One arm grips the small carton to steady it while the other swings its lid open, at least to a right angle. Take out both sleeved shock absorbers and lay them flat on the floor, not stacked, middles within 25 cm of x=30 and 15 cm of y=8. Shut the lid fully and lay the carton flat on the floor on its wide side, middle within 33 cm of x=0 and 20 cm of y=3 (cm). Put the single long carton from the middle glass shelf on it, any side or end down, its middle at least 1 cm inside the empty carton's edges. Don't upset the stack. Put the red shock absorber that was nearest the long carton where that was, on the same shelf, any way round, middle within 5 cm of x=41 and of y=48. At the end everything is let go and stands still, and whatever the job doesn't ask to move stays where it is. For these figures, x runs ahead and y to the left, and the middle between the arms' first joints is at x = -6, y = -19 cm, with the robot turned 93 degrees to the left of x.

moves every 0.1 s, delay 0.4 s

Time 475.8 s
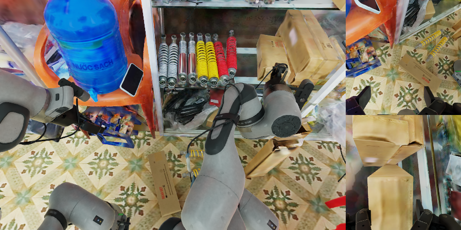C556 R596641394530536589490593466067e511637244 L426654340536591522579483440089e379645221

R503466502 L478495508500495506500
R503466501 L478495508500495505500
R503466501 L478495508500495505500
R503468501 L481495508500496505500
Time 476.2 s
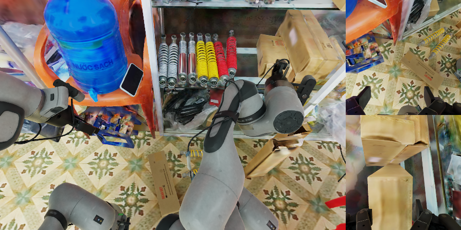C556 R596638395529536588490593465066e510637246 L422655340534591521580484442089e379646221

R504469501503500500490 L484494508501496505500
R504471500503500500490 L487494508501496505500
R504472500 L487494508501496505500
R504472500 L487494508501496505500
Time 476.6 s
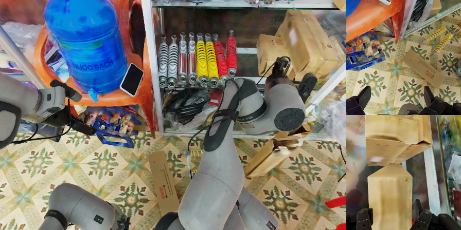C556 R596636395529536588490593465065e510637247 L419656340534592521580483442089e379646221

R504472500 L487494508501496505500
R504472500 L488494508501496505500
R504472500 L488494508501496505500
R504473500 L490494507500496504500
R504475499 L492495507500497504500
R503483499 L493495507500497504500
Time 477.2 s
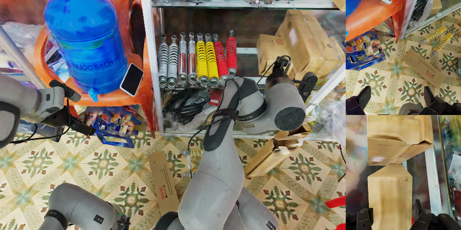C556 R596636395529536588490593465065e510637247 L418656340533592521580484443089e379646221

R502485499 L493495506500497504500
R502486499 L493495506500497504500
R502486499 L493495506500497504500
R502486499 L493495506500497504500
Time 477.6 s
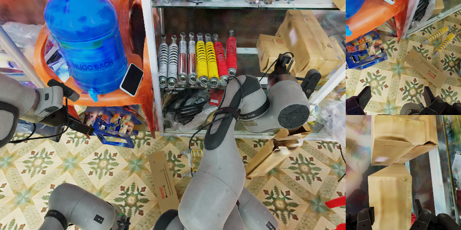C556 R597632396529536589490593466064e509636248 L418655341533592521581485443089e380645221

R502486499 L493495506500497504500
R502486499 L493496506501497504500
R501486499 L493496506501497504500
R501488499 L495496505500497503500
R500492499 L496496504500498503500
R500495499 L497496504500498503500
R500496499 L497497503500498503500
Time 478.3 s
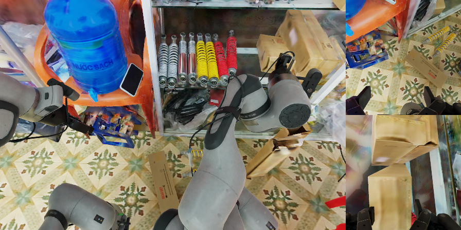C556 R597631395529535589490594466064e509636248 L417655341532592522581485444089e380645221

R500496499 L497497503501498503500
R500497499 L497497503501498503500
R500497500 L497497503501498502500
R500497500 L497497503
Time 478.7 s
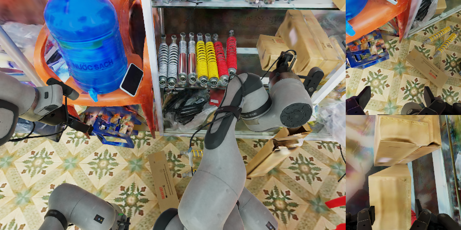C556 R597630395529535589490594467064e509636248 L417655341531593521582485444089e380644221

R500498500 L497497503
R500498500 L497497503
L497497503
L498497503
L499498503
L500499502
L500500502
L500500502
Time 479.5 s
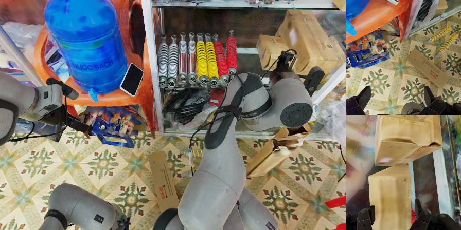C556 R597629395529534589490594467064e509636248 L416654341530593522582486445089e381644221

L500500502
R504488485496497501490 L500499502
R508476470492494502490 L500499502
R511466456488491503490
R512461448487490504490
R507460449485492504490
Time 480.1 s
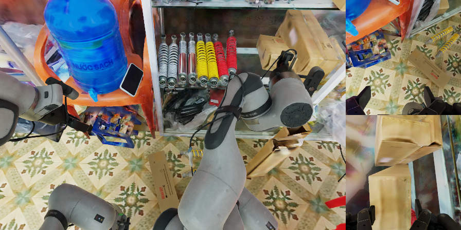C556 R597629395529535589490594467064e509636248 L416654342529593522583487445089e382644221

R503459453484493505490
R496456460482495505490
R492452466481497506490
R493448475480498506490
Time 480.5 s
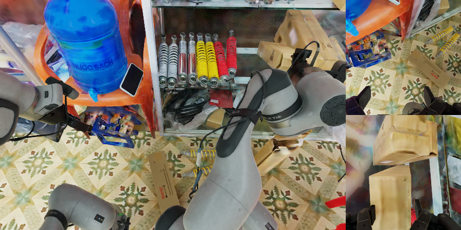C556 R602618380520547586491588454064e510635248 L416654342529593522583487445089e382644221

R495446482480498506490
R498446487479498507490e558453532
R501446491480498507490e567452537
R499454487480498507490
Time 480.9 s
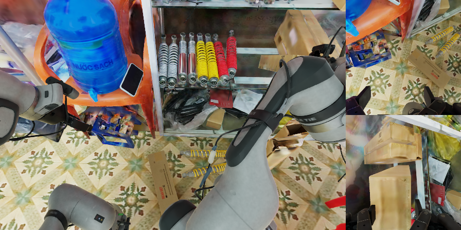C556 R600606364517564575489577437064e514632250 L416654342529593523583487445089e382643221

R495462483481497506490
R494471489487496505490
R484483491488496504490
R475494493489495504490
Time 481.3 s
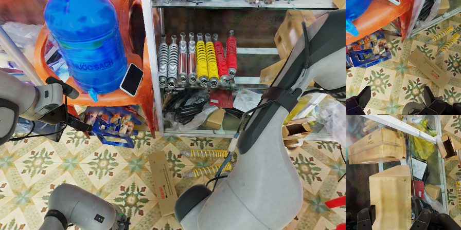C556 R597595354514580558484559421064e523623257 L416654342529593523583487445089e382643221

R477498499491495503490
R471507504493495502490
R467513509494494501490
R463520511494494501490
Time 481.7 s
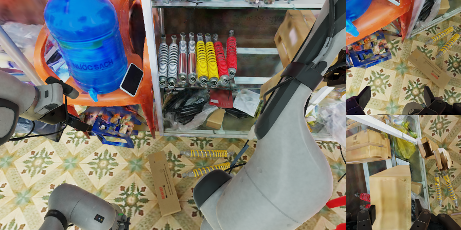C556 R594590345510589545482546413064e532618262 L416654342529593523583487445089e382643221

R468519510495495501490
R466524509495495501490
R465528508495495501490
R461532508494494502490
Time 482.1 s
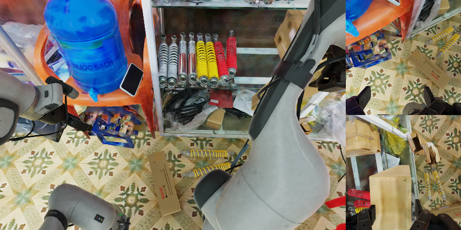C556 R585593343508592538484539409064e531618262 L416654342529593523583487445089e382643221

R468528507495495502490
R467529507495495502490
R465530507495495502490
R461533507494494502490
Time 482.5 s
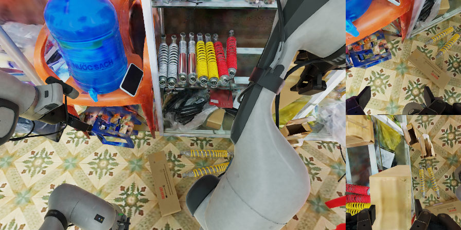C556 R575598343507594533486533407064e527620260 L416654342529593523583487445089e382643221

R467527507495495503490e494508487
R465528506495495503490e494508486
R463529505495494504490
R459532504494494504490
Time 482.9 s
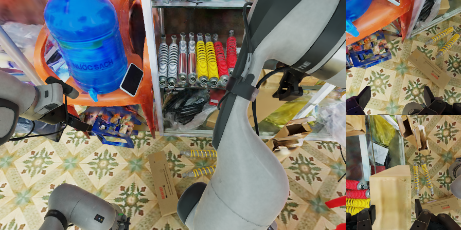C556 R566605343506596527488528405064e523623257 L416654342529593523583487445089e382643221

R466528504495495504490
R465529503495495503490
R464530502494495503490
R460533501493495504490
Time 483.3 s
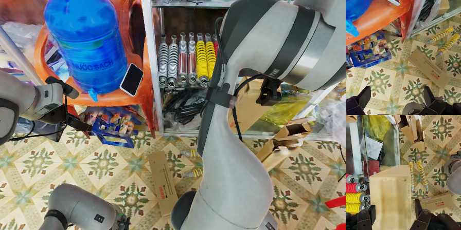C556 R557612343505597522491523403064e520626254 L416654342529593523583487445089e382643221

R467528500494495504490
R466529499495495504490
R465530497496495503490
R461533496496495503490
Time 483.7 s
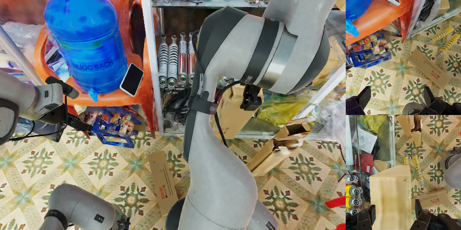C556 R547619343504598517493518402064e517629251 L416654342529593523583487445089e382643221

R468528496497496503490
R467529496497496503490
R467531495497495503490
R463534495497495503490
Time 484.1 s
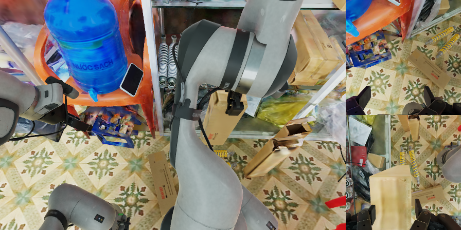C556 R537626342503599514496514401064e514632249 L416654342529593523583487446089e382643221

R471528496497496503490
R470529496497496503490
R469530496497496502490
R465532495497496503490
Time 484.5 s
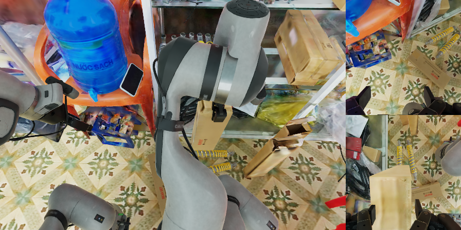C556 R527633341503599511500511401064e511637245 L416654342529593523583487446089e382643221

R472527496498496503490
R472528496498496503490
R471529495497496503490
R467532496497496503490
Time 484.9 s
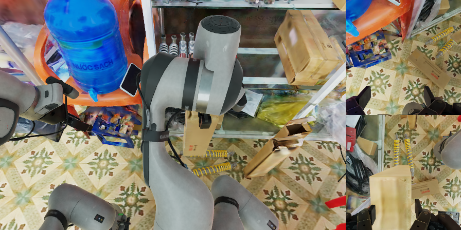C556 R518641339503600509503509400064e508641242 L416654342529593523583487446089e382643221

R474526497498497503490
R473527497498497503490e502508488
R473527496498497503490e503508488
R468530495497497503490
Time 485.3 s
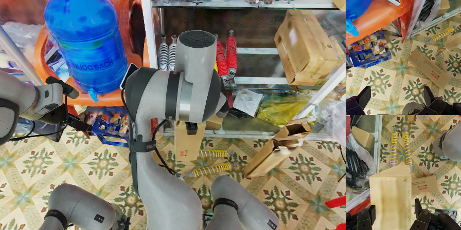C556 R508648337503600506506506400064e506645239 L416654342529593523583487446089e382643221

R475525496497497503490
R475526495497497503490
R474528496497497503490
R471530495497497504490
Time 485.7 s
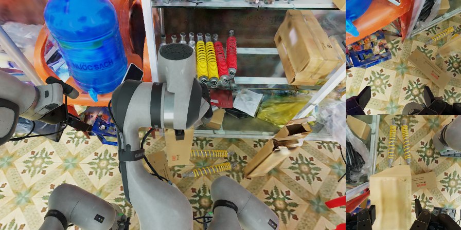C556 R499656336503600505509505400064e505649237 L416654342529593523583487446089e382643221

R471534496497498504490
R475534496497498503490
R481531496498499503490
R489523497499500503490
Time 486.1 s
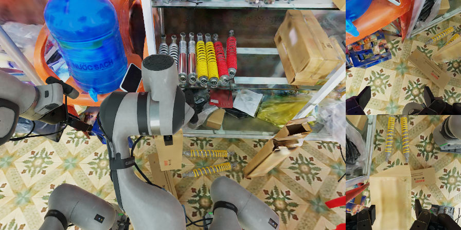C556 R489663335503600503512502401064e504652235 L416654342529593523583487446089e382643221

R494519498499500504490
R497516498499501504490
R498514498499501504490
R499512498498501504490
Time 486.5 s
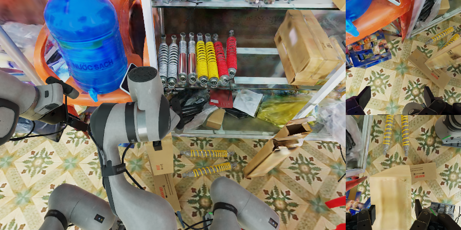C556 R481673334504600501514501401064e503656233 L416654342529593523583487446089e382643221

R499511498498500504490
R500510498498500504490
R500510498499501504490
R501508497499501504490
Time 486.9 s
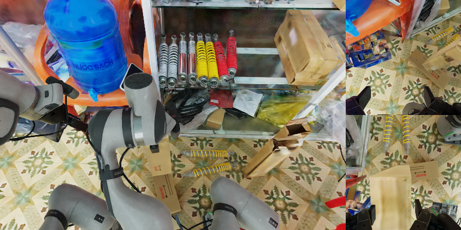C556 R479677334504600502514501401064e502659232 L416654342529593523583487446089e382643221

R501508497499501504490
R501508497499501504490
R502506497498501504490
R503504498498500504490e506495496
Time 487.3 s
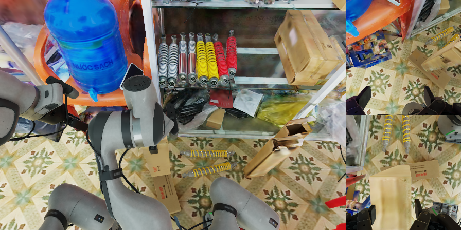C556 R477679334504600502514501401064e502660232 L416654342529593523583487446089e382643221

R503502498498500504490
R504501498498500504490
R504501497498500504490
R504501497498501504490
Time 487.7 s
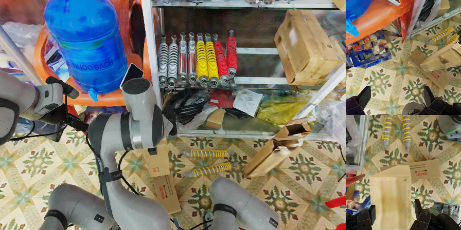C556 R477681334504600502514501401064e502661231 L416654342529593523583487446089e382643221

R504501497498501504490
R504501497498501504490
R505510497500500503490
R506519497502500502490
R506524497
R506526497503500501490
R506524498
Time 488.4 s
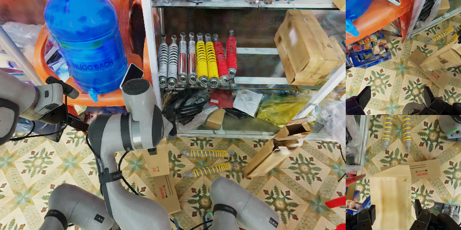C556 R477681334503600502514502401064e502661230 L416654342529593523583487446089e382643221

R506521499e507510487
R506518500e508505489
R505516500
R504516499
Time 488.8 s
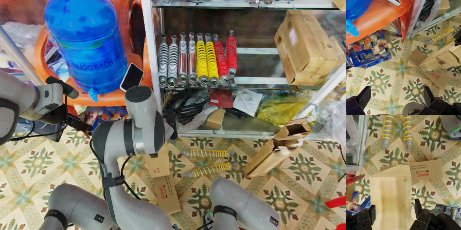C556 R477688334503600504514503401064e503664227 L416654342529593523583487446089e382643221

R504516499
R504511499e507500494
R505509500e506499495
R505509500
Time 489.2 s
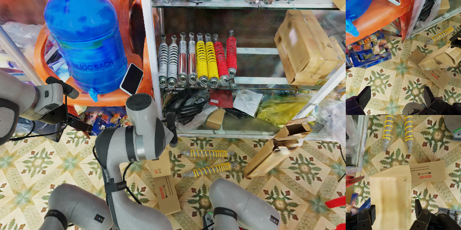C556 R478693334504600505515505401064e505666225 L416654342529593523583487446089e382643221

R506509501
R507508501499501501526
R507507502499501501526
R507507502499501501526
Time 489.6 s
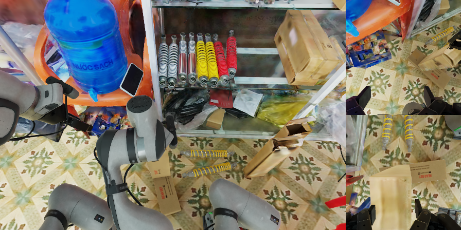C556 R477694333503600506515505401064e506666224 L416654342529593523583487446089e382643221

R507509497497501501525
R507496494496501501517
R507482493495501500508
R507469493495501499500
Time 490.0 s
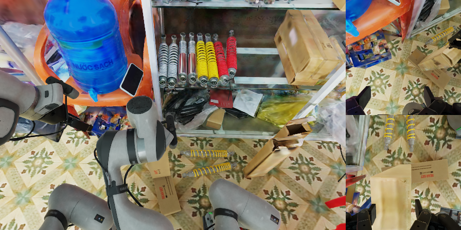C556 R477693335502600509515508401073e506666223 L416654342529593523583487446089e382643221

R507460492493501498500
R510456492491501498500e505459520
R513454493490501498500e505456524
R515452494489501498500
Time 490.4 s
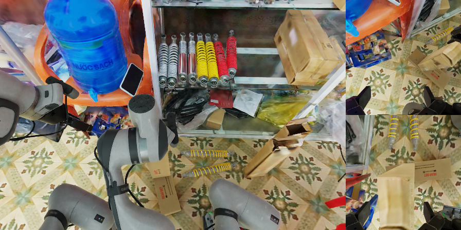C556 R477686336500599512514512402090e507664224 L416654342529593523583487446089e382643221

R517451494489500498500
R513468493489500498500
R509486492489500498500
R506502491489500497500
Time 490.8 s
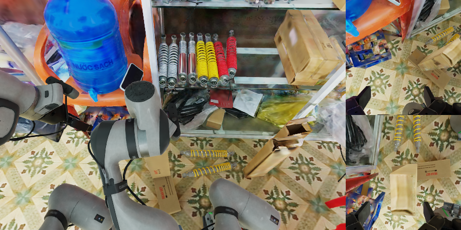C556 R479670337500599514514514402090e508657227 L416654342529593523583487446089e382643221

R506510490490500496500
R506512489491501496500
R505513489491501496500
R505513489491501496500
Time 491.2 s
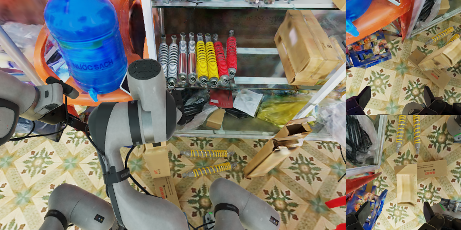C556 R481659338498599513514513402090e509649231 L416654342529593523583487446089e382643221

R506513489491500496500
R506513490491500496500
R506513490491500496500
R506513490491500496500
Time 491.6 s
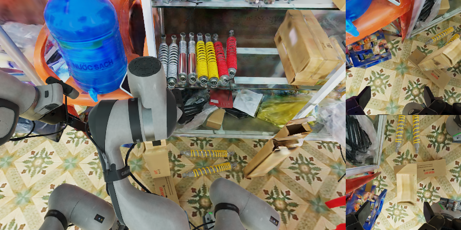C556 R481658337498599512513512402090e510648232 L416654342529593523583487446089e382643221

R506513490491500496500
R506513490491500496500
R505511493493500496500
R503508496495500498500
R502504498497499499500
R501501497
R501500497
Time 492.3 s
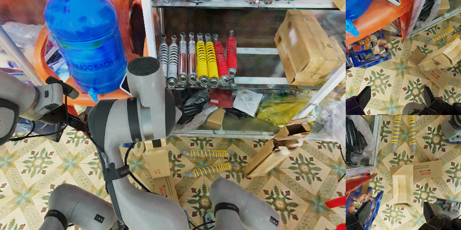C556 R482661336501600507513507401090e509648233 L416654342529593523583487446089e382643221

R501500497
R501501498
R501501498
R501501498
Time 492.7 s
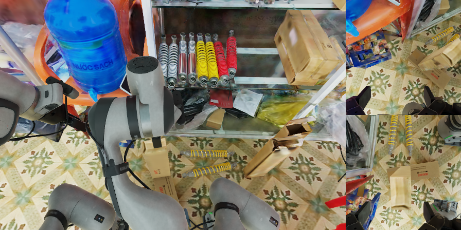C556 R482661335502600505513505401090e509648234 L416654342529593523583487446089e382643221

R501501498
hold
hold
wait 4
R512493505502496497465
